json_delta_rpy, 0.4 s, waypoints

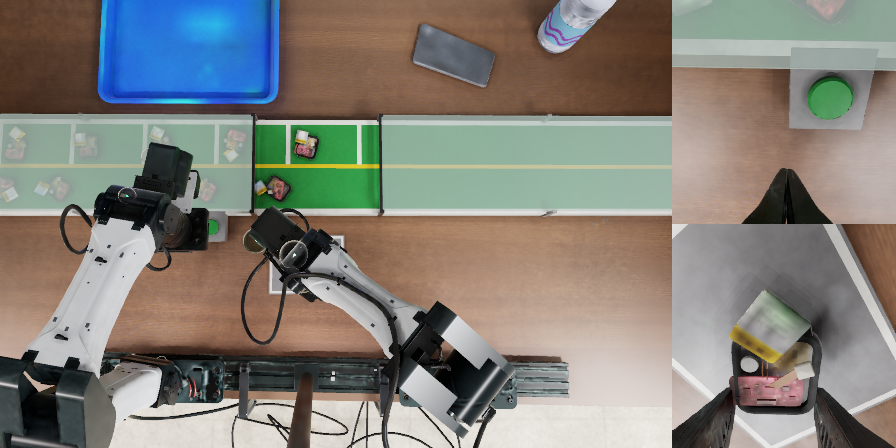R 195 -1 32, -1 -1 -100, 82 -57 0, 37. L 244 213 91, -3 0 -100, 2 -100 0, 0. Camera 157 -17 998, 12 -2 -99, 2 -100 2

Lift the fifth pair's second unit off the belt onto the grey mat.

{"right": {"position": {"x": -1.3, "y": -2.6, "z": -7.2}, "rotation": {"roll": -0.2, "pitch": 0.0, "yaw": 1.3}, "grip": 0.29}, "left": {"position": {"x": 0.1, "y": -0.1, "z": -0.1}}}
